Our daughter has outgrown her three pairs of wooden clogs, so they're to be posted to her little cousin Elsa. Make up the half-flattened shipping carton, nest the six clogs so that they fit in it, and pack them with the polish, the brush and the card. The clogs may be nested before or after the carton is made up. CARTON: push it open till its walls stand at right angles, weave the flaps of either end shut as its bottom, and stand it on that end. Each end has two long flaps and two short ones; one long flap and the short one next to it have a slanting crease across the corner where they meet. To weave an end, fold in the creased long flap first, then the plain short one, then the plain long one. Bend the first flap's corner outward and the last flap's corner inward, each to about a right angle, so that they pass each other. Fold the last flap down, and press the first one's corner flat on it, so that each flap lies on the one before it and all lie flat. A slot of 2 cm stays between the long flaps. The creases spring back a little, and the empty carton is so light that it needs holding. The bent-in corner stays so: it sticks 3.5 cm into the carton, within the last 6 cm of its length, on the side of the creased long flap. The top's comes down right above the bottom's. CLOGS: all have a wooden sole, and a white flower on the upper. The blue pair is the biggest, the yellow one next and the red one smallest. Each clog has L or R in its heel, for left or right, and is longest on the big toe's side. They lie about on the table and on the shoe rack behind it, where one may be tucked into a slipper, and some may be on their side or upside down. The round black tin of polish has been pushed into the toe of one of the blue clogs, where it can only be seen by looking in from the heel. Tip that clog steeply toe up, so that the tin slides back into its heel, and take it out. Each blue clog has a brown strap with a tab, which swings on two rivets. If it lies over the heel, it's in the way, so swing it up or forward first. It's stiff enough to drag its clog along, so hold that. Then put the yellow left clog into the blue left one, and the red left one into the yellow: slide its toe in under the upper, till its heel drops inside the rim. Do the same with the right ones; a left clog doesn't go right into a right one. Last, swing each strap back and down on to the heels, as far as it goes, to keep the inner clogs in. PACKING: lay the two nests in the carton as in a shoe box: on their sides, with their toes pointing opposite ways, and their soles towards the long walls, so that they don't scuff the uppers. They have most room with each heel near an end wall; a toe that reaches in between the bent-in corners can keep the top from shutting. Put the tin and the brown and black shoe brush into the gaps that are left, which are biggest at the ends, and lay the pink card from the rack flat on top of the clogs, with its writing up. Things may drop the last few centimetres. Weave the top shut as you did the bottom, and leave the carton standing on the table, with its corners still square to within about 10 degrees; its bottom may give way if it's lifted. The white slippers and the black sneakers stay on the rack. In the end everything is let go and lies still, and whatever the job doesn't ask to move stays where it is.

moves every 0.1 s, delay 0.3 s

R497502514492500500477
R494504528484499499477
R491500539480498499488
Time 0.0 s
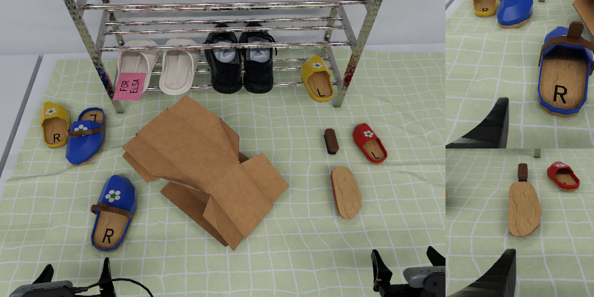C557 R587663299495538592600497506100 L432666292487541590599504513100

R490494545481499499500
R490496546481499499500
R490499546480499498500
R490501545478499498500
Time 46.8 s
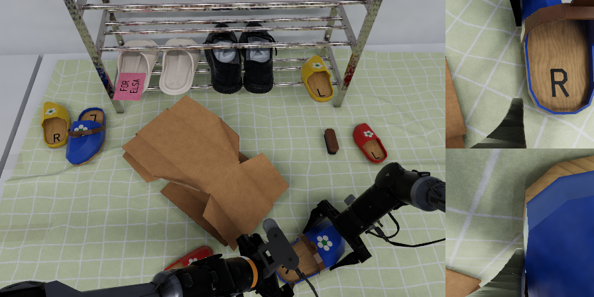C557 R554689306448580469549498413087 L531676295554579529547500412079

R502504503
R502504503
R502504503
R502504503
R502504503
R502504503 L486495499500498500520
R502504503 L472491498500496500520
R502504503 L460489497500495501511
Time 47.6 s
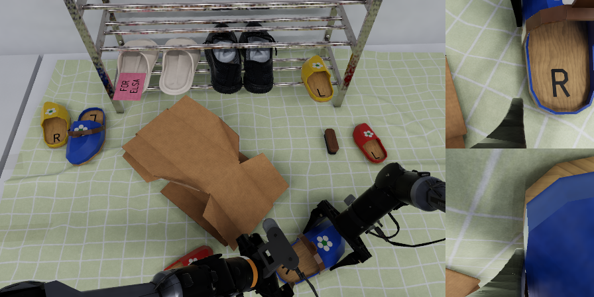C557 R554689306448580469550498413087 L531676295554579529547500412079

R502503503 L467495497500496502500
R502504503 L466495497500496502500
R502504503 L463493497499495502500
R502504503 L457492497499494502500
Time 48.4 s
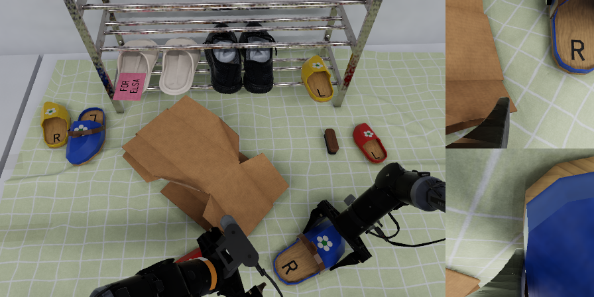C557 R554689306448579469550498413087 L512668294552578535555501417099

R502503503 L467498501499495502500
R502504503 L468500505499493502500
R502504503 L465501510498491502500
R502504503 L459501515498488502500
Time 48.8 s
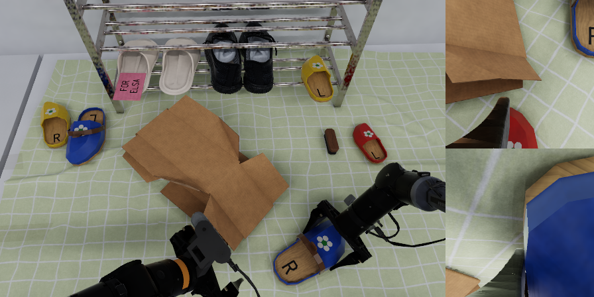C557 R554689306448579469550498413087 L500664295549578539561501421099

R502504503 L470503509498492502500
R502504503 L471504512498492502500
R502504503 L469505516499490501500
R502504503 L464505521499487501500
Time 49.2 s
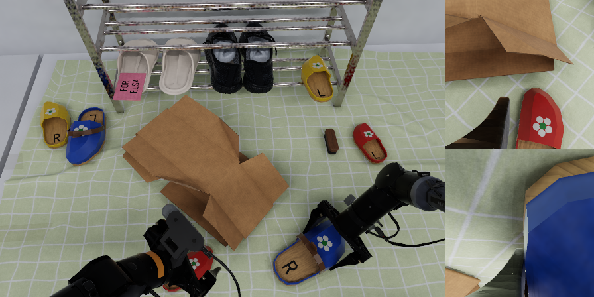C557 R554689306448579469550498413087 L489662299544578544570501428099

R502503503 L473505515498491501500
R502503503 L473505515498491501500
R502504503 L471505518498490501500
R502504503 L466504523498487501500
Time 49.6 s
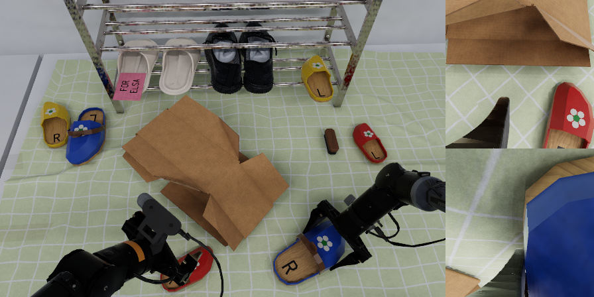C557 R554689306448579469550498413087 L479662305538578549578501437099

R502504503 L475504518498490501500
R502504503 L475505518498490501500
R502504503 L472506521498489500500
R502503503 L466506525498487500500
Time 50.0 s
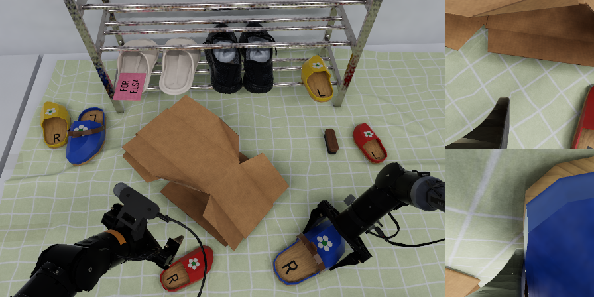C557 R554689306448579469550498413087 L469662311532579553585501448099

R502504503 L475505519498490500500
R502504503 L475504519498490500500
R502504503 L471504522498489500500
R502504503 L465505526498487500500
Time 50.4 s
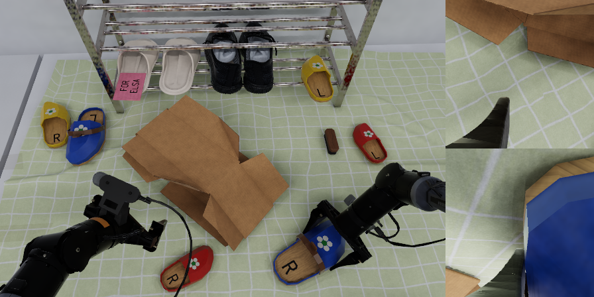C557 R554689306448579469550499413087 L459662318525579556591501459099

R502503503 L474505520498490500500
R502503503 L474506520498490500500
R502504503 L471506524498489500500
R502504503 L465506528499486501500
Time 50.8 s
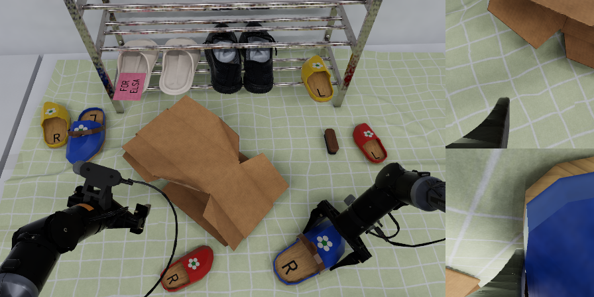C557 R554689306448579469550499413087 L450662324518579558596500471099

R502504503 L474505522499489501500
R502504503 L475506523499490500500
R502503503 L473509527499491500500
R502503503 L469510532499490500500
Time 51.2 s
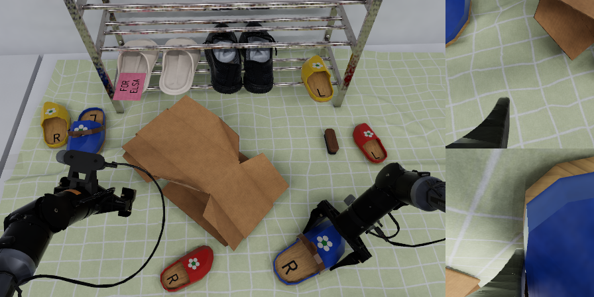C557 R554689306448579469550499413087 L441663331510580559598500482099

R502504503 L477509525500492500500
R502504503 L479510526500494500500
R502504503 L479513530499495500500
R502504503 L476515536499495499500
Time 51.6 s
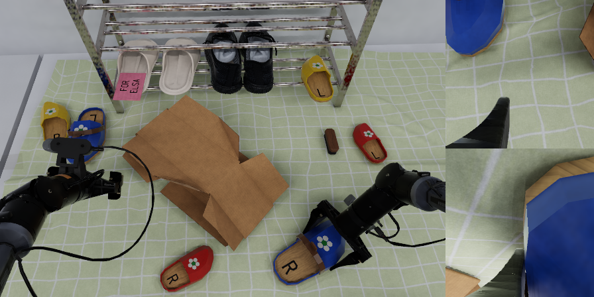C557 R554689306448579469550499413087 L432664339504580559600500492099

R502503503 L482513528500496500500
R502503503 L483514528500496500500
R502504503 L482515531500497500500
R502504503 L480516535500496500500
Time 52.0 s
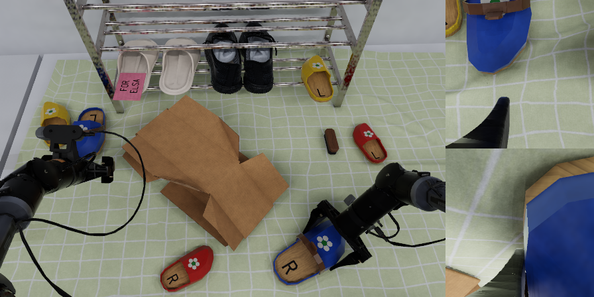C557 R554689306448579469550499413087 L425666349502581559600500498099

R502504503 L483514528500497500500
R502504503 L486513524
R502504503 L487512521499498500500
R502503503 L488512519
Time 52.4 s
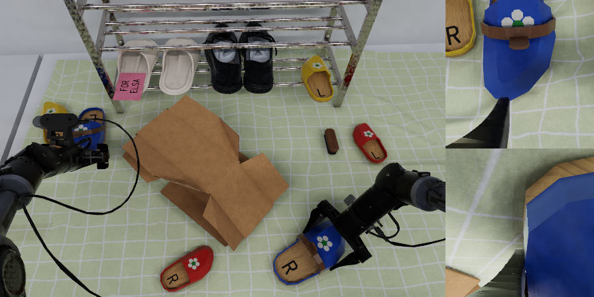C557 R554689306448579469550499413087 L419670358500580560600500501099

R502503503 L491512515499498499500
R502504503 L493512511
R502504503 L494512509
R502504503 L495511507
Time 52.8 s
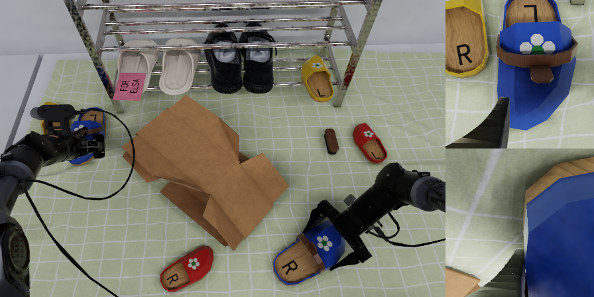C557 R554689306448579469550499413087 L415671366498580561600500503099

R502504503 L496511507498499499500
R502503503 L497511506
R502503503 L497510506
R502504503 L497510504
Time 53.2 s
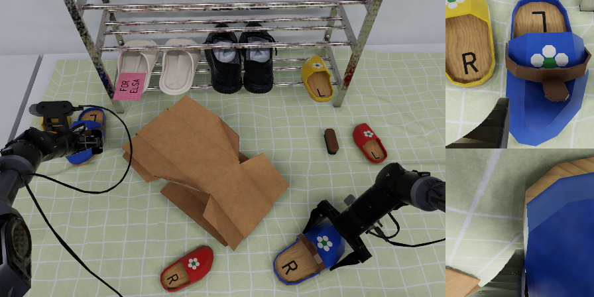C557 R554689306448579469550499413087 L413673369498579561600500504099

R502504503 L498509502
R502504503 L499509500
R502504503 L500509499
R502503503 L500509498
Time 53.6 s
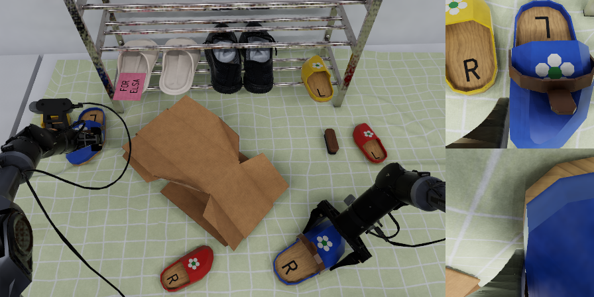C557 R554689306448579469550499413087 L412673371498579561600500504099

R502503503 L500509498
R502504503 L500507499
R502504503 L500505499
R502504503 L500502499
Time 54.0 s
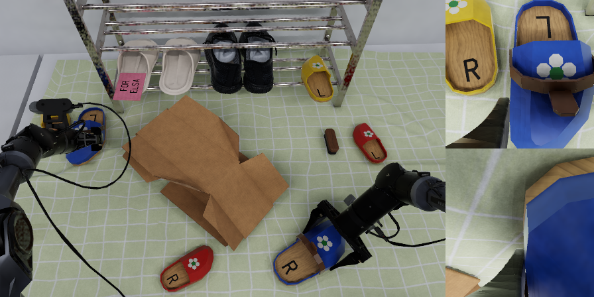C557 R554689306448579469550499413087 L412674371498580560600500504099

R502504503
R502503503
R502503503
R502504503 L498510500499498499500
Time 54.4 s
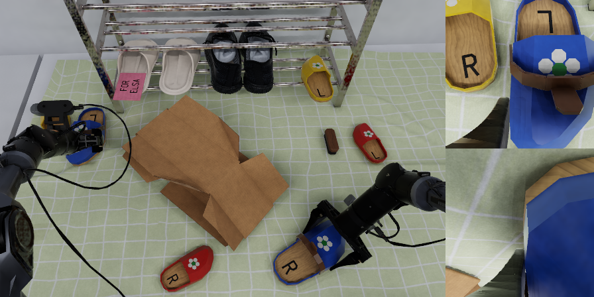C557 R554689306448579469550499413087 L412676371498581559600499504099

R502504503 L497518499499497498500
R502504503 L496523499499497497500
R502503503 L495522500499497497500
R502503503 L496516500
R502504503 L497512502
R502504503 L498509504
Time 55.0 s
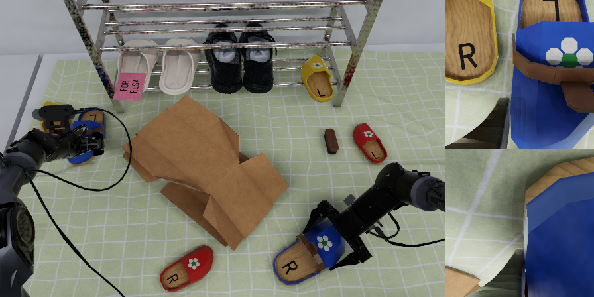C557 R554689306448579469550499413087 L411681371499582558600496507099

R502504503 L498508505
R502503503 L498508506
R502503503 L498506508
R502503503 L498505509
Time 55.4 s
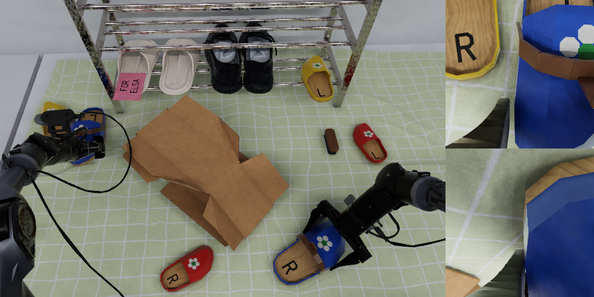C557 R554689306448579469550499413087 L411685371500582557600495508099

R502504503 L499502508
R502504503 L500500506
R502504503 L500497505
R502504503 L499497504
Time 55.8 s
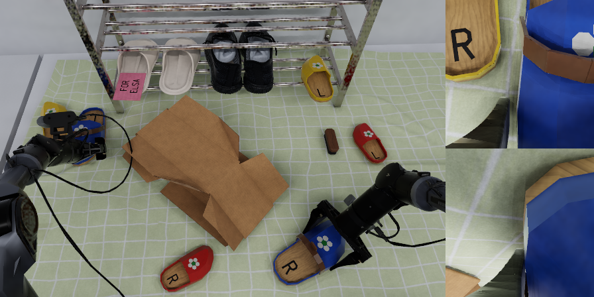C557 R554689306448579469550499413087 L410688372500583556600495508099

R502503503 L499497504
R502503503 L500497504502500501460
R502503503 L500498503501500501460
R502504503 L499498502501500500460
R502504503 L500499501501500500460
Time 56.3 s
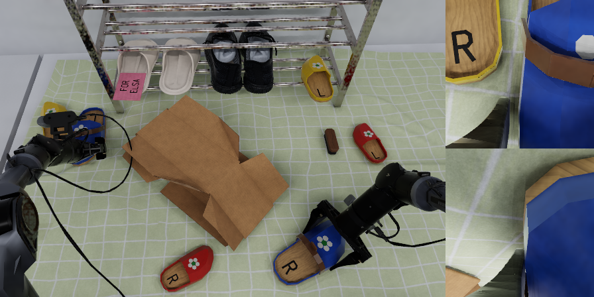C557 R554689306448579469550499413087 L410688372499582557600495508092

R502504503 L500499501501500500460
R502504503 L500499501500499500460
R502503503
R502503503
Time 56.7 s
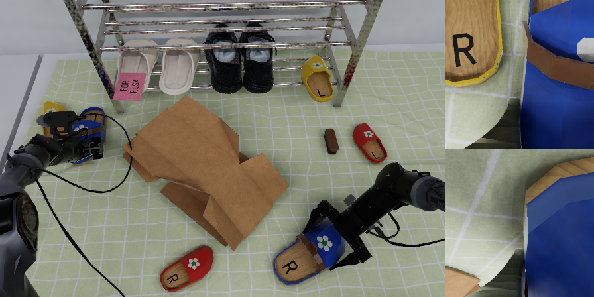C557 R554689306448579469550499413087 L410688373499582557600495508083

R502504503
R502504503
R502504503
R502503503
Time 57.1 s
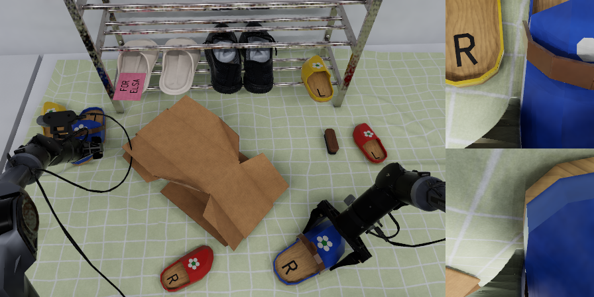C557 R554689306448579469550499413087 L409688373499582557599495509083

R502503503
R502504503
R502504503 L500487495500502500490
R502504503 L501475490
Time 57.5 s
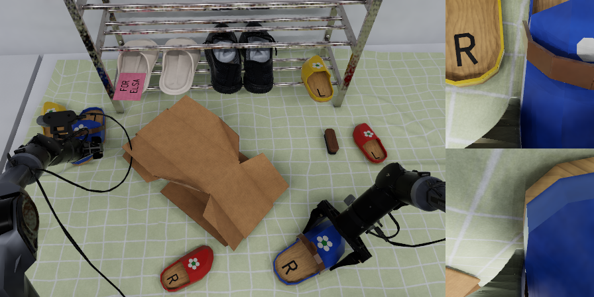C557 R554689306448579469550499413087 L409688373499582557599495509083

R502503503 L503476477500510500490
R502503502 L504480466501515500490
R502503503 L503490458501520500490
R502504503 L504496456501521499490
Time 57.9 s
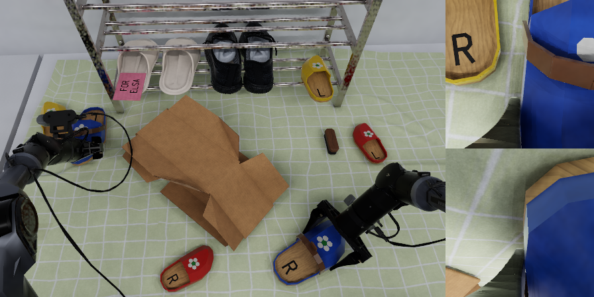C557 R554689306448579469550499413087 L410686371500583556600495506083

R502504503 L505497459501521499490
R502504503 L506496465502519499490
R502503503 L507496471502516499490
R502503503 L507500479502511498490
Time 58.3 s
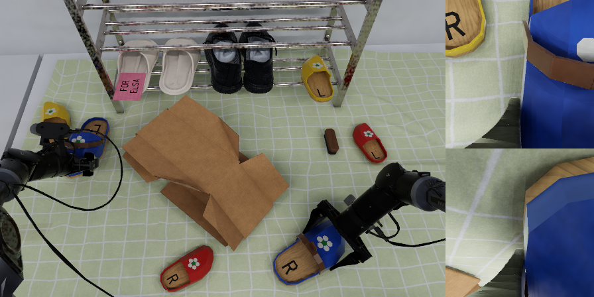C557 R554689306448579469550499413087 L411684359511583555599495487083

R502504503 L507504486501508498490
R502504503 L505505491501505498490
R502504503 L505505493501504498490
R502503503 L505505493501503497490
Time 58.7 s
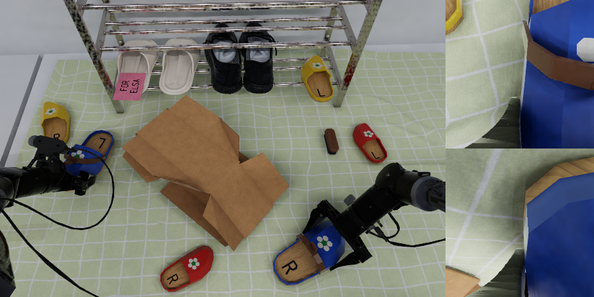C557 R554689306448579469550499413087 L412685351519582553596497472083

R502503502 L505507494500502497490
R502503503 L504509496500501496490
R502504503 L504510497500500496490
R502504503 L503508497500500497490
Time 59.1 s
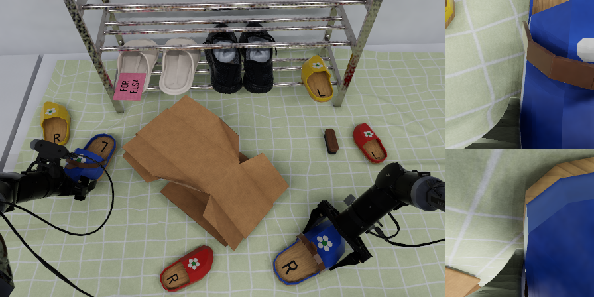C557 R554689306448579469550499413087 L412686349520582554595498468083

R502504503 L503505497
R502503503 L503504496
R502503503 L503504496
R502503503 L503504496
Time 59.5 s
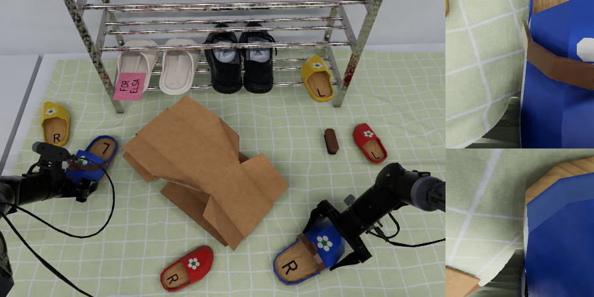C557 R554689306448579469550499413087 L412688349521581554594497467083

R502504503 L503504496499500497517
R502504503 L503504496499500498517
R502504503 L503504496499500498514
R502503503 L503503497
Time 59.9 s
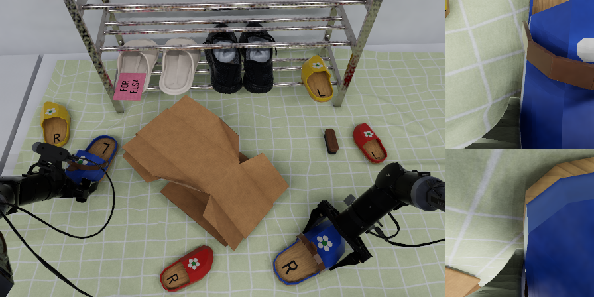C557 R554689306448579469550499413087 L412688349521581554594497467084

R502503503 L502501498
R502503503
R502504503
R502504503
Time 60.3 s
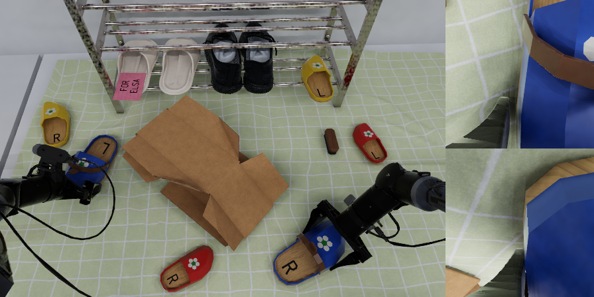C557 R554689306448579469550499413087 L413689348522581554595496468098

R502504503
R502503503
R502503502
R502504502
R502504503
R502503503
R502503502
R502503502 L496487491
R502504503 L492473482
R502504503 L492457475499499500487
R502504503 L495446473498498500487
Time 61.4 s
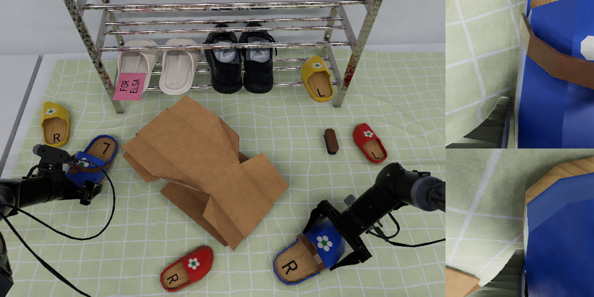C557 R554689306448579469550499413087 L413689348523581554594495467098

R502503503 L499439474497496499493
R502503503 L501435476496495499500
R502503503 L492450498496490500500
R502504503 L484466519496485502500
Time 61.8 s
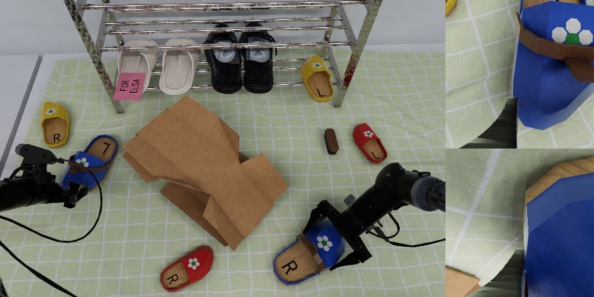C557 R554689306448579469550499413087 L411676340523582553595494468086

R502504503 L482482527496485502500
R502504503 L482495534497486502500
R502503503 L482505538497487502500
R502503502 L480509542498486503500
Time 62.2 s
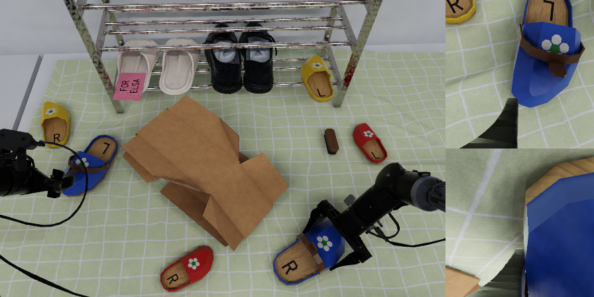C557 R554689306447579469550499413087 L409661339518585550597492478086

R502503503 L485506532500489503500
R502504503 L485505533500489503500
R502504503 L483505537500489504500
R502503503 L480506544500487504500
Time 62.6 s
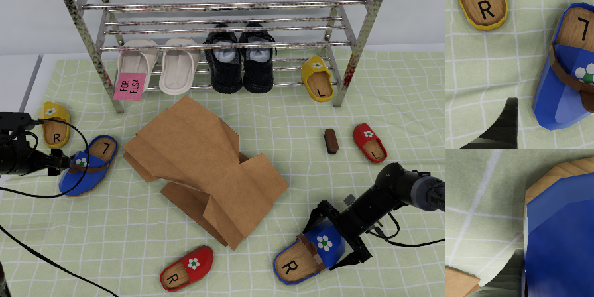C557 R554689306447579469550499413087 L402664350510588547600493493086

R502503503 L486503533500490503500
R502503502 L486504533500490503500
R502504503 L484504537500489504500
R502504503 L484506540500488503500
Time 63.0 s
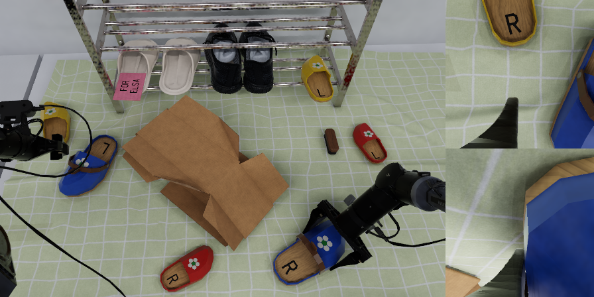C557 R554689306447579469550499413087 L398667359503590544600495503086

R502503503 L488504531500491503500
R502503503 L491503526500492502500
R502504503 L492501524500493502500
R502504503 L493501524500494502500
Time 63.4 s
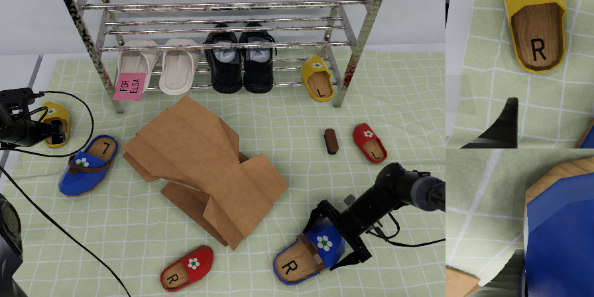C557 R554689306447579469550499413087 L392671369495591542599498515086

R502504503 L495501521500495502500
R502503503 L496500518501496502500
R502503502 L497498515501496501500
R502503502 L498497514502497501500
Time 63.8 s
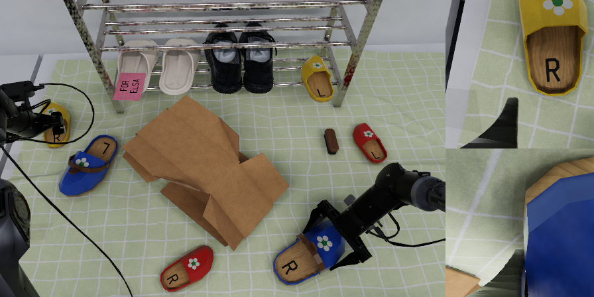C557 R554689306447579469550499413087 L388673375491592539597500522086

R502504503 L499497514502497501500
R502504503 L499497514502497502500
R502503503 L499497514501497502500
R502503502 L500496511
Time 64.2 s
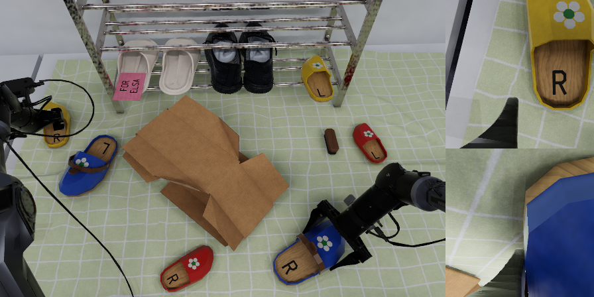C557 R554689306447579469550499413087 L386675378489592538596501526086

R502503502 L501495508
R502504503 L502495506
R502504503 L502495506
R502503503 L502495506
